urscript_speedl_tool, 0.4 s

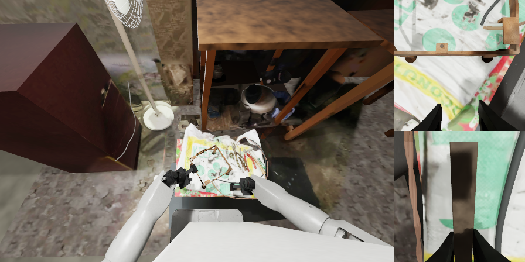R 304 1021 143, 1 100 0, -1 0 100, 17. L -57 869 187, 41 89 22, 48 -1 -88, 33. Base. Camera 1072, -1 86 51, 100 1 0

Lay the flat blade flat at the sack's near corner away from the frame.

speedl(in_tool([-0.118, 0.019, 0.002, 0.02, 0.01, -0.05]), a=5) # right
rq_move(255) # right
speedl(in_tool([0.000, 0.000, 0.000, 0.00, 0.00, 0.00]), a=5) # left
rq_move(159) # left
set_base([0.000, 0.000, 0.000])
